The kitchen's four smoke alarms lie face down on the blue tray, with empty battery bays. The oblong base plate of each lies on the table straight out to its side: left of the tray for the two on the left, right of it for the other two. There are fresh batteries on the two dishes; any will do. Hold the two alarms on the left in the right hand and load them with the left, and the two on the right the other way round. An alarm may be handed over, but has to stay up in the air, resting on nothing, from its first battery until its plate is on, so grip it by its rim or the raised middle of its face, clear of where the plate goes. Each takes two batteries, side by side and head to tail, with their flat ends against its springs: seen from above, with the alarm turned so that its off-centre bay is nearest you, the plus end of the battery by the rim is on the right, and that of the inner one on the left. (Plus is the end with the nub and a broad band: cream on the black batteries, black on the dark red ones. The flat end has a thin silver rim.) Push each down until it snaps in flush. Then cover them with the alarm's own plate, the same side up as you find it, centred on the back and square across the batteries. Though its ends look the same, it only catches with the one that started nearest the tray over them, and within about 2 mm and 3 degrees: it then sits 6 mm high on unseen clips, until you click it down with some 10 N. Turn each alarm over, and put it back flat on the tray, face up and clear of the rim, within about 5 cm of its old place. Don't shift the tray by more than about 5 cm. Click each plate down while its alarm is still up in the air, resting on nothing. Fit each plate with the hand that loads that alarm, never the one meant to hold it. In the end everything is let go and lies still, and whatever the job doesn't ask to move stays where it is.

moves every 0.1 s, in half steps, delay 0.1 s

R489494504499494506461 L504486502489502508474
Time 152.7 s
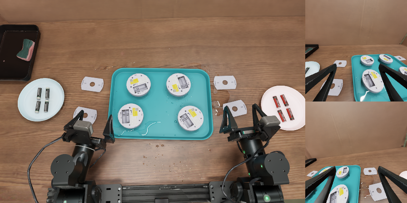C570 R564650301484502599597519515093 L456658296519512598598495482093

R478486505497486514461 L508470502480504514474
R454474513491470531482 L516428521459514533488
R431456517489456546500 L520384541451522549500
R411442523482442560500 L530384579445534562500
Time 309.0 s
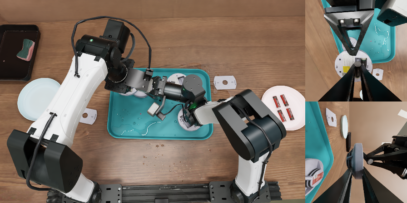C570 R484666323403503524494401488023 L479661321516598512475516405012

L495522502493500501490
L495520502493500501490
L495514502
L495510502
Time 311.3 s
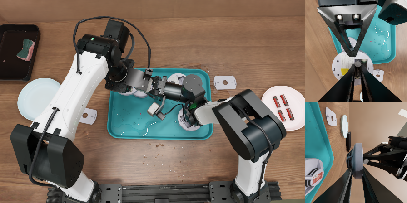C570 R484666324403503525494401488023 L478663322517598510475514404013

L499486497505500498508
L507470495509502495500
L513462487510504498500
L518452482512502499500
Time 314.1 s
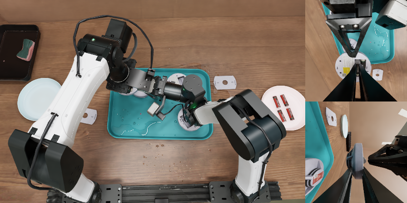C570 R484667324403503525494401488023 L480660320517598512474516405007

L496578489474500507500
R498496499 L494590486471500510500
R497488501 L495580488476500508500
R498478504507500504490 L493566488480500508500
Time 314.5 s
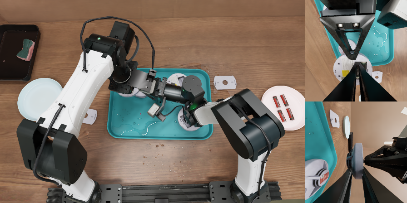C570 R485669323403506525492401491023 L481665321516599506474510404007

R498476504507500504490 L490554488483498507500
R496476503507500504490 L491552487483498507500
R496476503507500504490 L493530492491500505500
R498478504507500504490 L493510496498500504500
R498478504507500504490 L493488496506500501500
R498478504505500503490 L494466499512500499500
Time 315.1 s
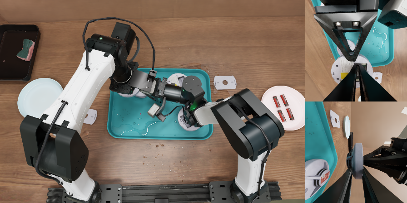C570 R485670323403505525492401491023 L481667321516599504474508404007

R498482504 L493450496516498499500
R499492502 L494442495520498496500
R501508503 L483452498518498500500
R502522501495502497490 L473464500513498504500
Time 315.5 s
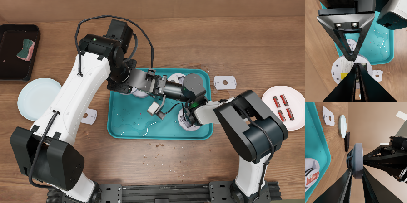C570 R484664324403501524496401486023 L480660320517598511475516405007

R503530499493502496490 L466478501510498507500
R503528499493500496490 L465484503509498509500
R503530499491500496490 L462482504509498509500
R501530498491500496490 L463482502509498509500
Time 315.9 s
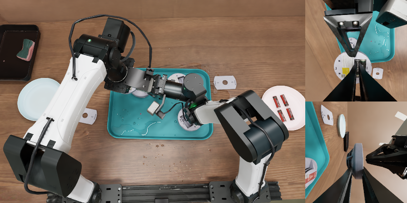C570 R484663324403500524496401485023 L479657321516597515475519405007

R501528498493500496490 L465482503509500509500
R501524498493500496490 L465482503509500509500
R503518499495500497490 L465484503509500509500
R502510496 L472486502507500508500
